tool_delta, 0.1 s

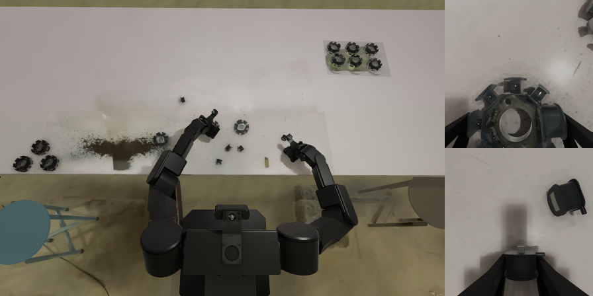R 361 1173 401, -30 88 38, 78 0 63, 29. L -53 1167 537, 33 86 38, 76 0 -65, 84. Camera 1194, 1 94 33, 100 -1 0

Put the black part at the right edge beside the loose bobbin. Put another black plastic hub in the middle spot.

R500498502500500500471 L498503503499500501516
